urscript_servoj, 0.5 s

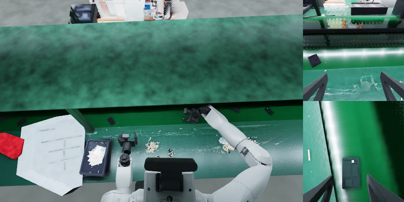R joints -49 -50 71 80 -20 -21 52, 612 -209 38, 9 49 -87, 99 -16 0, 56. L joints -31 3 4 -127 4 25 1, 448 246 136, 94 -1 -33, 0 -100 1, 89. Camera 54 49 1387, 47 3 -88, 1 -100 -2
servoj([-0.8467, -0.8711, 1.2437, 1.3993, -0.3418, -0.3715, 0.9125]) # right
rq_move(96) # right
servoj([-0.5376, 0.0443, 0.0626, -2.2118, 0.0691, 0.4418, 0.0220]) # left
rq_move(3) # left

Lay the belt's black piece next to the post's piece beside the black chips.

servoj([-0.8381, -0.8455, 1.2508, 1.3659, -0.3405, -0.3505, 0.9081]) # right
rq_move(93) # right
